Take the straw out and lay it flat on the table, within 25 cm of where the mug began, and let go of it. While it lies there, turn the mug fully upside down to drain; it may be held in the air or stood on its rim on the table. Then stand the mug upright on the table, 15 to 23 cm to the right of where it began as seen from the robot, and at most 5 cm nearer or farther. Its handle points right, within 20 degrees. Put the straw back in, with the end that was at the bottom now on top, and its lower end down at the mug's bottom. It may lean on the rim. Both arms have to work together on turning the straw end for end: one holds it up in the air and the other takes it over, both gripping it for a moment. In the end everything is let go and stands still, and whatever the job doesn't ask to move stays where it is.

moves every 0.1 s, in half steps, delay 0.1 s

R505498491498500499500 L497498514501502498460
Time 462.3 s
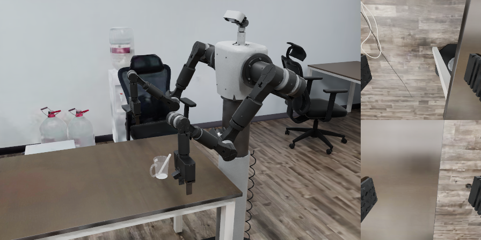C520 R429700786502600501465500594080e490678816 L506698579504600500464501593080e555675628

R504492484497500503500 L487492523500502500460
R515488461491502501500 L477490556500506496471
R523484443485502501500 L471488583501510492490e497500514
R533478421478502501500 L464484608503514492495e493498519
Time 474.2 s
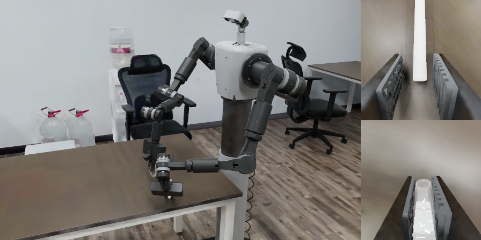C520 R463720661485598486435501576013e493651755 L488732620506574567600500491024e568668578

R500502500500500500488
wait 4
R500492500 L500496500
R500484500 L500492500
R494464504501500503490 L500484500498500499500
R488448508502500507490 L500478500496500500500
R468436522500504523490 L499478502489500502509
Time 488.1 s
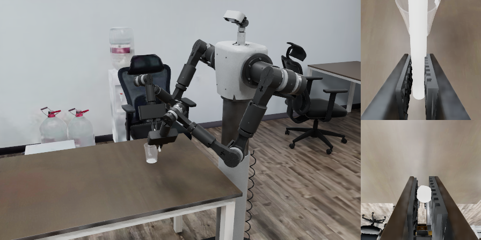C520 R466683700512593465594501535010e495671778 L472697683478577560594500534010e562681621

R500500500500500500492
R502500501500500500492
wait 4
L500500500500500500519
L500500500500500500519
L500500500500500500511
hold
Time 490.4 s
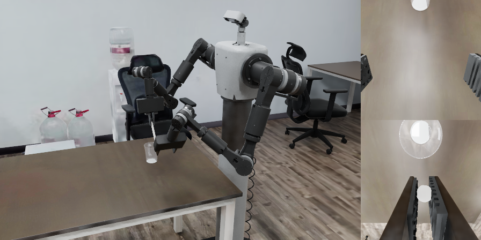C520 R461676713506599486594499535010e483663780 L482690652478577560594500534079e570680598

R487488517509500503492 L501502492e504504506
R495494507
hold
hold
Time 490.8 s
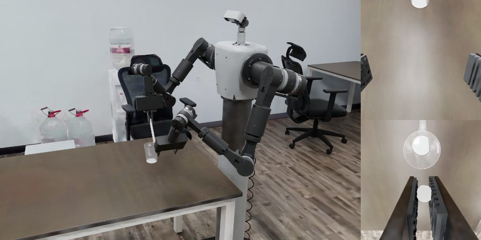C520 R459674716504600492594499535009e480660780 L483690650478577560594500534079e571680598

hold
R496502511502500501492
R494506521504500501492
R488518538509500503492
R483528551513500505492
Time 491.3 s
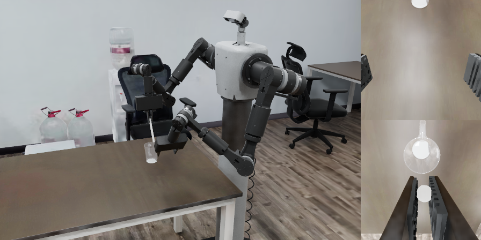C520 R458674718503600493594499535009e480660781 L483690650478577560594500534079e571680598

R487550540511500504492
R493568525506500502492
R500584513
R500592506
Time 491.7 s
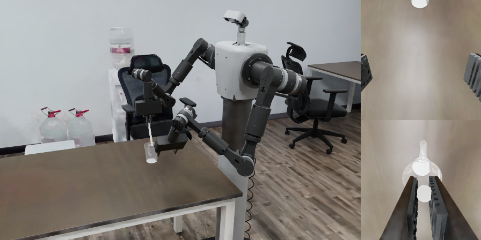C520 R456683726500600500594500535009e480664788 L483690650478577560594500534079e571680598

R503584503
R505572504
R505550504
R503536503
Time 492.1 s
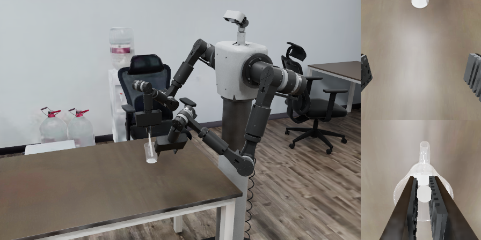C520 R456701726500600500594500535010e486670794 L483690650478577560594500534079e571680598

R502522501
R502512501
R500506500
hold
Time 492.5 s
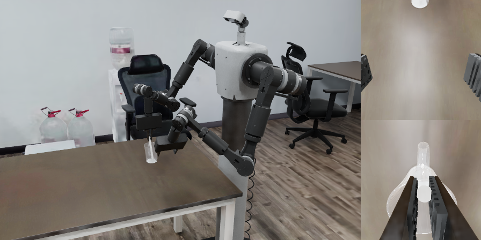C520 R456705726501600500594499535010e487672795 L483690650478577560594500534079e571680598

hold
hold
R500500500500500500516
R500500500500500500516
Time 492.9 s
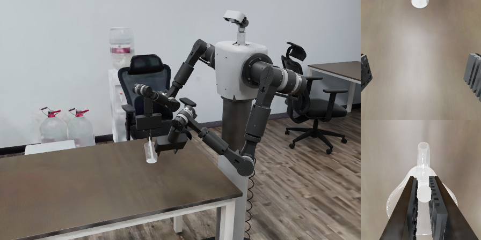C520 R456705726501600500594499535009e487672795 L483690650478577560594500534079e571680598

R500500500500500500508
hold
hold
hold
R500492500500500500524
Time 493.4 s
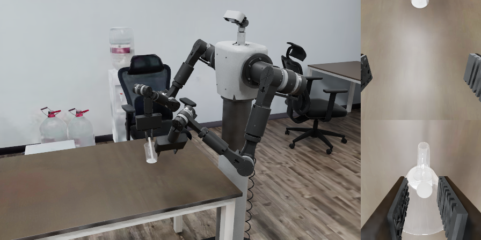C520 R456705726501600500594499535025e487672795 L483690650478577560594500534080e571680598

R500484500500500500524
R499466504500500500510
R497452508
R488440521500500500532
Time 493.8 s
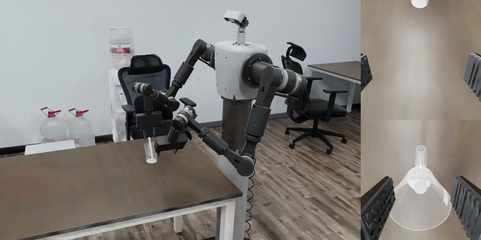C520 R456701728501600501594498535049e485671795 L483690650478577560594500534080e571680598

R482434538500500500532
R475436550499502502516
R473440556
R480456544
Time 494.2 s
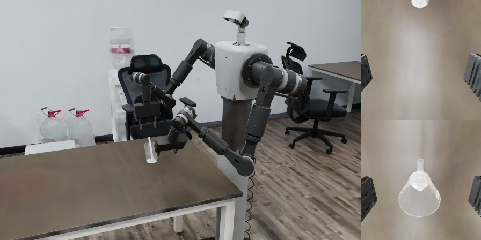C520 R453688736502600501594498535080e480667797 L483690650478577560594500534080e571680598

R485472529
R493488512
R497496503
hold
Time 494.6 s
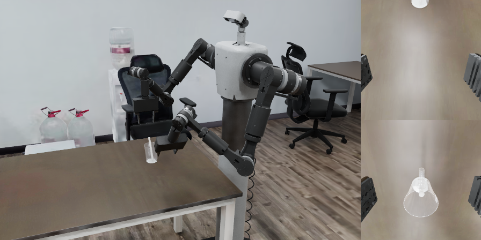C520 R451683741501600501594499535080e477665800 L483690650478577560594500534080e571680598

hold
hold
hold
hold
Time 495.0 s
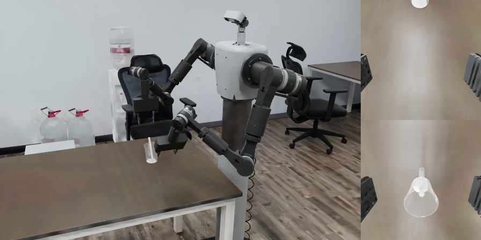C520 R451683741501600501594499535080e477665800 L483690650478577560594500534080e571680598

hold
hold
hold
hold
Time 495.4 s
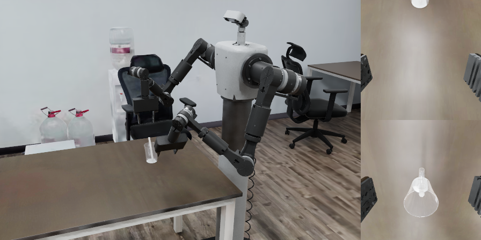C520 R451683741501600501594499535080e477665800 L483690650478577560594500534080e571680598

hold
hold
hold
hold
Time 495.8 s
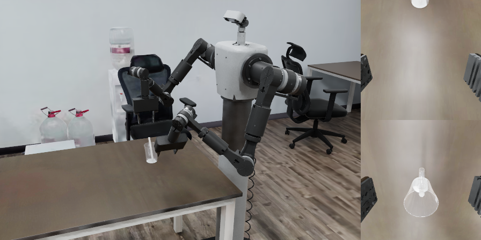C520 R451683741501600501594499535080e477665800 L483690650478577560594500534080e571680598

done
